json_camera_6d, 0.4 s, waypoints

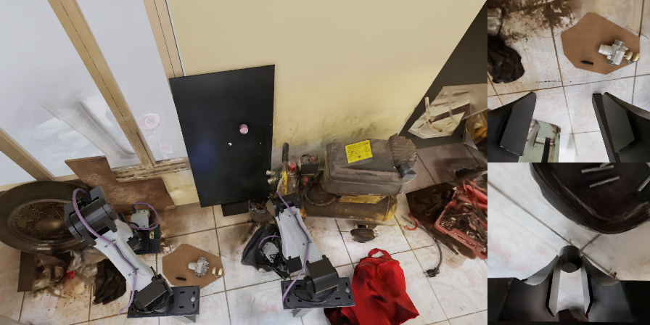R 167 475 1309, -24 36 90, 61 -67 43, 26. L -369 324 1135, 1 16 99, 100 -6 0, 86. Camera 1443, -2 -54 -84
{"right": {"position": [0.167, 0.475, 1.309], "rotation": [-0.757, -0.650, 0.062, 0.609, -0.669, 0.427], "gripper": 0.026}, "left": {"position": [-0.369, 0.324, 1.135], "rotation": [-0.056, -0.986, 0.159, 0.998, -0.057, 0.000], "gripper": 0.086}}

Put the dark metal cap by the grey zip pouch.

{"right": {"position": [0.092, 0.479, 1.301], "rotation": [-0.763, -0.645, 0.040, 0.598, -0.681, 0.423], "gripper": 0.000}, "left": {"position": [-0.369, 0.324, 1.135], "rotation": [-0.056, -0.986, 0.160, 0.998, -0.057, 0.000], "gripper": 0.087}}
